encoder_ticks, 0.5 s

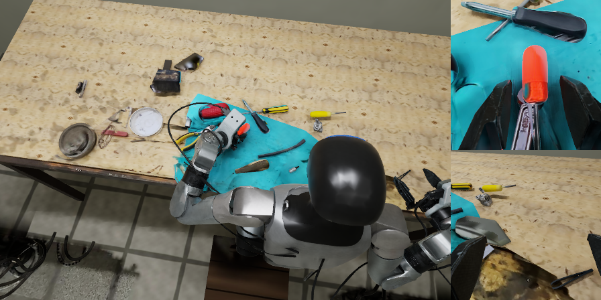R joints 18 -15 -71 -38 22 46 83, 161 -279 120, 88 39 -25, 39 -92 -7, 82. L joints -1 55 15 -32 -36 59 -34, 273 187 28, 61 -46 -64, -59 -81 2, 37. Camera -138 174 860, 38 5 -92, 14 -99 0
2252,1882,1245,1615,2303,2569,2992,82,2042,2669,2214,1679,1638,2724,1664,37

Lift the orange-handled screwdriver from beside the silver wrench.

2252,1882,1245,1615,2303,2569,2992,82,2048,2663,2195,1692,1656,2698,1666,36
